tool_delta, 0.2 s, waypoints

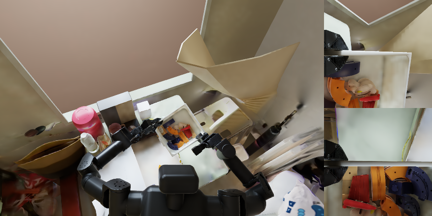R 263 1244 578, -17 86 47, -57 -48 67, 10. L -8 1199 699, 71 36 61, 54 28 -79, 10. Camera 1516, 0 83 56, 100 0 0

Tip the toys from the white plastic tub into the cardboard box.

R509513504494496497490 L497492488505504504490
